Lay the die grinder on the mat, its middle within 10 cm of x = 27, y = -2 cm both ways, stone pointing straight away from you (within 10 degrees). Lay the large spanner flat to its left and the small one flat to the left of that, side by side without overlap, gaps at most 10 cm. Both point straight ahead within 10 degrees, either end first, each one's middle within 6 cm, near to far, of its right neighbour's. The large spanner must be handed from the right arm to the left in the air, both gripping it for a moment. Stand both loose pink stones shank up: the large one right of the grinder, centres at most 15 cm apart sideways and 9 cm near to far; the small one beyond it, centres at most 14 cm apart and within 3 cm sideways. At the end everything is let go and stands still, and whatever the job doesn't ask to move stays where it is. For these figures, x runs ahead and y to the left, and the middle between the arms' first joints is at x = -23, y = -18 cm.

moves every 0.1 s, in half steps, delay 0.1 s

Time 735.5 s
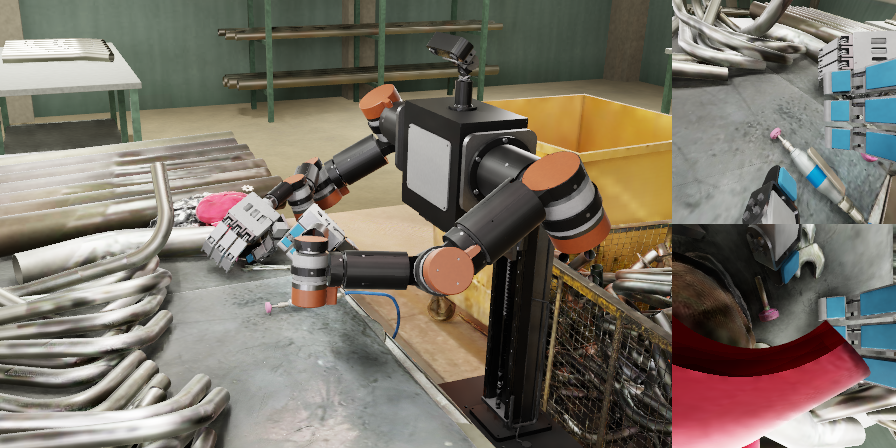C520 R436702727457584533581519556038e483672835 L483679658434575501476477594051e550654599

R497500471496498499500
R498498482
R500500483499498497500
R500500477
R501500475498496499500
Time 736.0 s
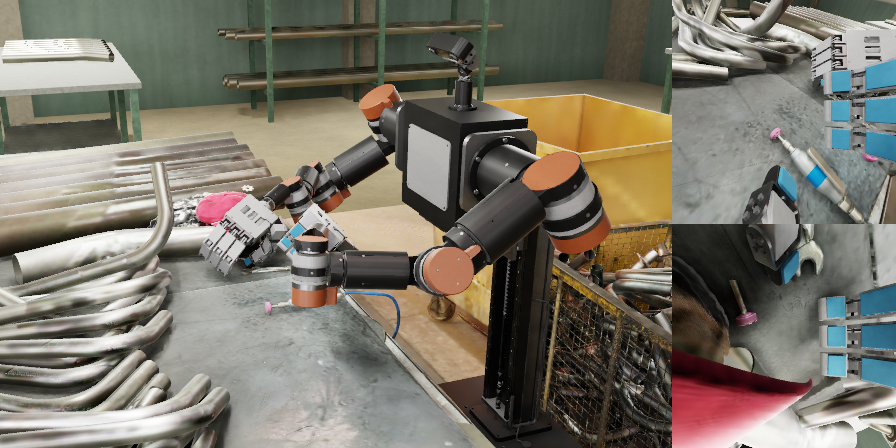C520 R436702721458585531580518557039e484673830 L483679658434575501476477594051e550654599

R500500481
R501500485
R502500482498498499500
R502500482
R502500484
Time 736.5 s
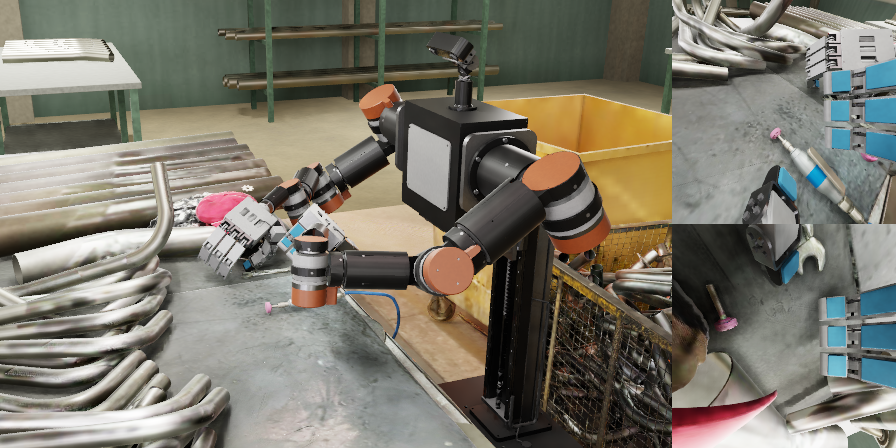C520 R436702715458586529579519559039e484673825 L483679658434575501476477594051e550654599

R501500490
R501500490498498499500
R502500488
R502500488
R501500490500498500500
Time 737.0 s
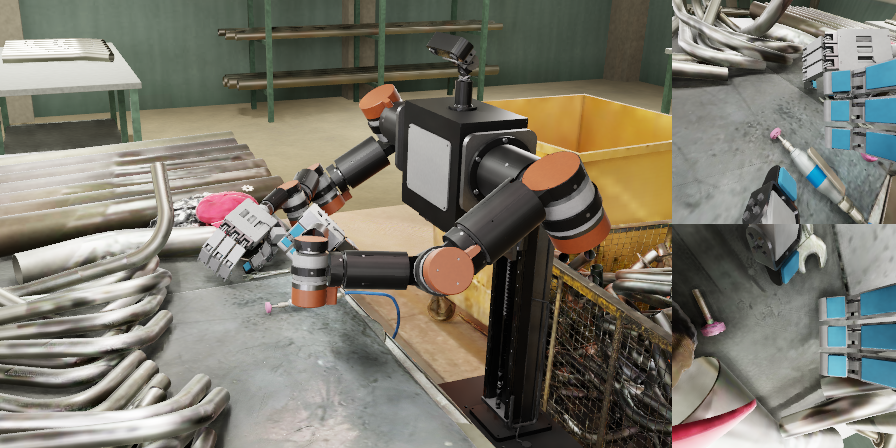C520 R437702712458586527578519559039e485673823 L483679658434575501476477594051e550654599

R502500494
R499498502
R498494506
R499484504
R497474501
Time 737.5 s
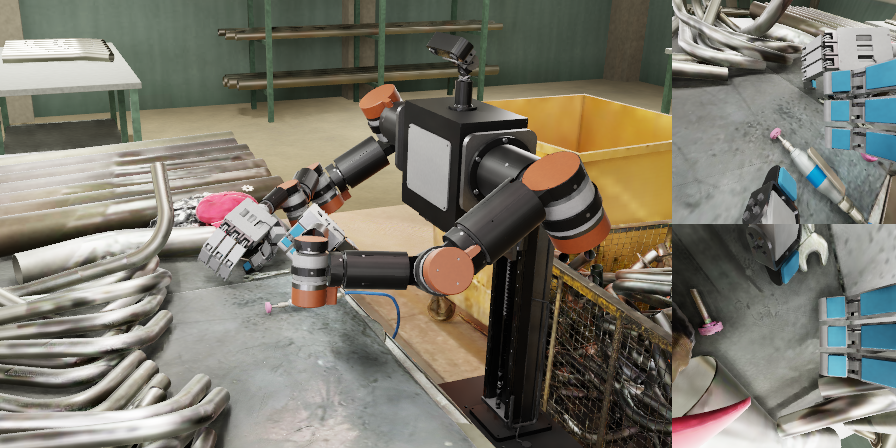C520 R437700712458586527578519560039e484672823 L483679658434575501476477594051e550654599

R497478501
R499490502
hold
hold
hold
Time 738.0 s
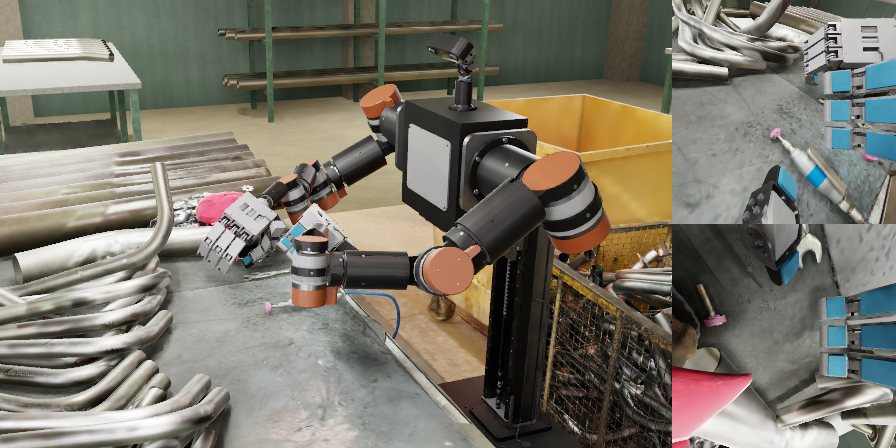C520 R437698712458586527578519560039e482670823 L483679658434575501476477594051e550654599

R511498500
R523494500498502499500
R527494501497504501500
R528494499
R528494499499504502500
R521496501e515518495
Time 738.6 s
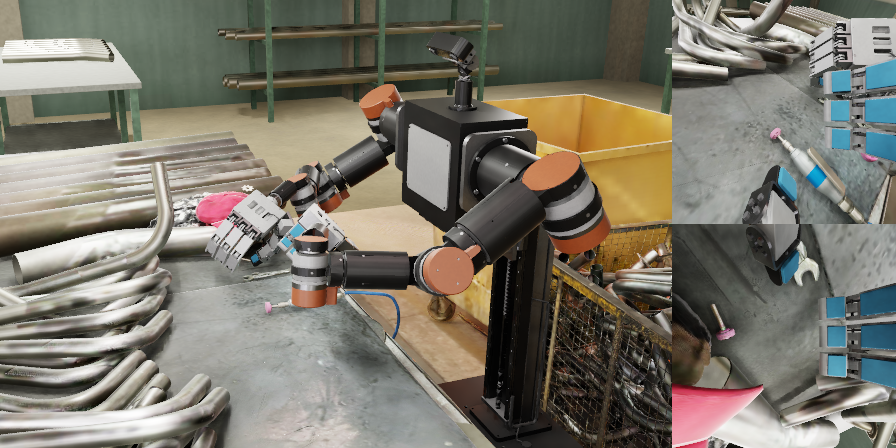C520 R443696713457586528579521557038e484672823 L483679658434575501476477594051e550654599

R523498500
R528498499498502499500
R528498499497504501500
R528498499
R528498499499504502500
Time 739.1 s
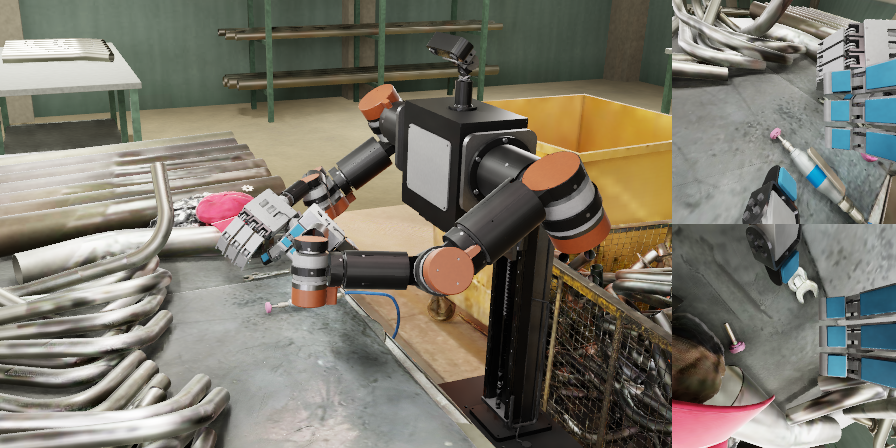C520 R449695713457586528580522555038e487676822 L483679658434575501476477594051e550654599

R527498501
R527500501
R525502501499502502500
R528502499499504502500
R530502500497504501500
